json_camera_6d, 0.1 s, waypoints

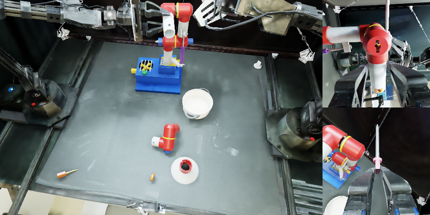R 142 -305 667, -16 -42 90, 82 -56 -11, 7. L 17 -272 698, 100 -3 2, 0 -54 -84, 33. Camera 777, -2 -54 -84
{"right": {"position": [0.142, -0.305, 0.667], "rotation": [-0.550, -0.715, -0.432, 0.819, -0.562, -0.112], "gripper": 0.007}, "left": {"position": [0.017, -0.272, 0.698], "rotation": [-0.036, -0.844, 0.535, 0.004, -0.535, -0.845], "gripper": 0.033}}

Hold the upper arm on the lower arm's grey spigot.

{"right": {"position": [0.141, -0.306, 0.668], "rotation": [-0.546, -0.718, -0.432, 0.821, -0.560, -0.109], "gripper": 0.000}, "left": {"position": [0.019, -0.270, 0.699], "rotation": [-0.036, -0.862, 0.506, 0.002, -0.506, -0.863], "gripper": 0.000}}
